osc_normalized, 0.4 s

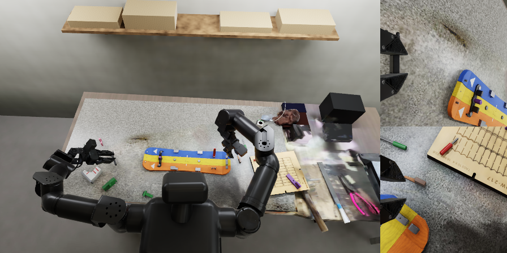R 448 -273 89, -5 -29 -95, -60 78 -21, 26. L 412 462 57, 33 -62 -72, -88 -48 1, 29. Camera -151 -37 1344, 53 2 -85, 5 -100 0

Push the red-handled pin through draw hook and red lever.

[0.003, -0.132, -0.021, -0.043, 0.082, 0.210, 0.46, 0.000, 0.000, 0.000, 0.000, 0.000, 0.000, 1.00]
